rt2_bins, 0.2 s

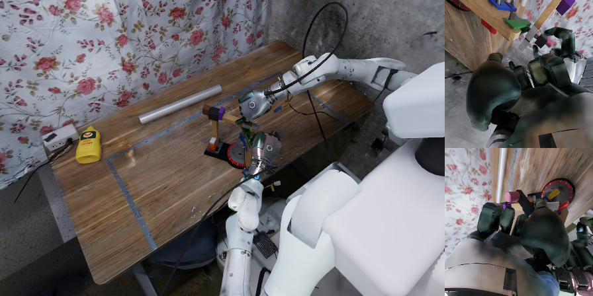R 439 5 250, 26 -9 -96, -35 -94 -1, 32, tips 41 -135 244, 42 -178 244, 37 -138 147, 59 -137 142, 72 -143 123. L 336 -14 208, 63 -45 -63, 34 -57 75, 23, tips -32 154 230, -30 187 228, -9 153 138, 12 156 132, 27 165 118. Camera -57 482 1002, 47 -35 -81, -59 -80 0

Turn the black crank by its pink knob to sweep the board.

0 123 129 145 128 128 128 162 128 128 128 128 128 128 128 128 128 128 128 128 128 128 128 128 128 128 128 128 128 187 128 128 128 128 128 128 128 128 128 128 128 128 128 128 128
